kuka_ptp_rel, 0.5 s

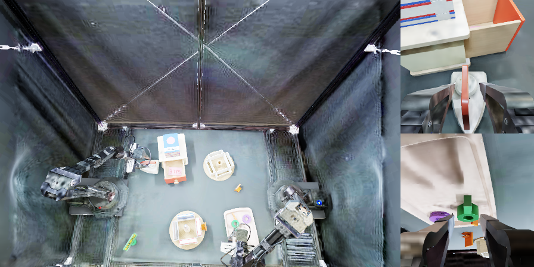R joints 46 27 9 -23 87 153, -182 -186 53, 63 -8 -77, 14 99 1, 30. L joints 74 -15 64 -62 45 123, 178 277 78, 3 -67 -74, -100 2 -5, 35. Camera -224 9 1256, 44 -1 -90, 1 -100 2

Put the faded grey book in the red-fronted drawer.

R: GRIP(29.8)
L: PTP_REL {A1 -1.38, A2 -11.15, A3 -8.99, A4 14.02, A5 17.58, A6 -15.05}
L: GRIP(35.6)
